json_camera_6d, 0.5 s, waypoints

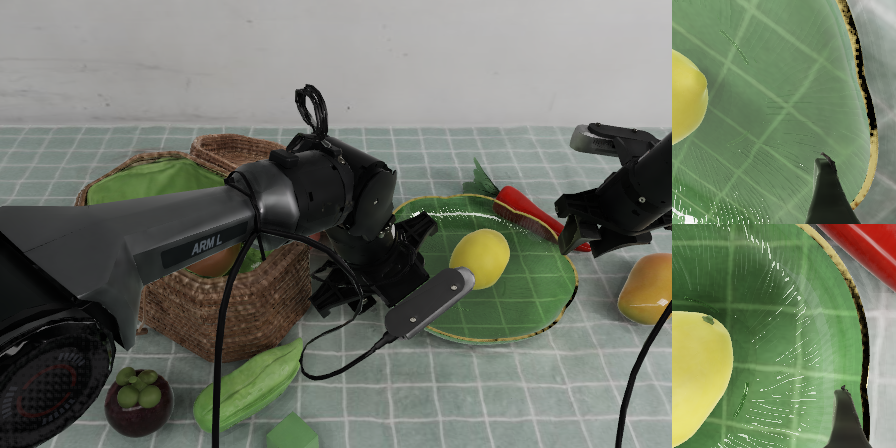R 293 22 670, -22 51 84, 98 9 20, 36. L 54 73 614, 22 47 86, -80 59 -11, 37. Camera 526, 1 -74 -67
{"right": {"position": [0.293, 0.022, 0.670], "rotation": [-0.020, -0.857, 0.514, 0.976, 0.094, 0.195], "gripper": 0.036}, "left": {"position": [0.054, 0.073, 0.614], "rotation": [0.556, 0.661, -0.504, -0.801, 0.588, -0.113], "gripper": 0.037}}

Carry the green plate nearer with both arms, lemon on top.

{"right": {"position": [0.284, 0.039, 0.691], "rotation": [-0.035, -0.852, 0.522, 0.975, 0.086, 0.206], "gripper": 0.036}, "left": {"position": [0.056, 0.083, 0.635], "rotation": [0.565, 0.656, -0.501, -0.794, 0.597, -0.115], "gripper": 0.036}}
